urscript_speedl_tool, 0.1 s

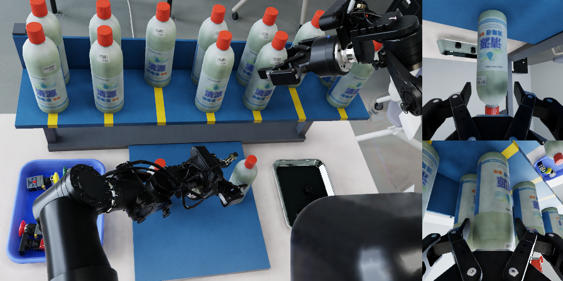R 220 540 579, -59 68 43, -59 0 -81, 72. L 210 834 473, 74 48 46, -53 0 85, 72. Camera 994, 14 82 56, 99 -17 0

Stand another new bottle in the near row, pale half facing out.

speedl(in_tool([0.000, 0.000, 0.000, 0.00, 0.00, 0.00]), a=5) # right
rq_move(42) # right
speedl(in_tool([0.002, -0.008, 0.057, 0.00, 0.00, 0.00]), a=5) # left
rq_move(43) # left
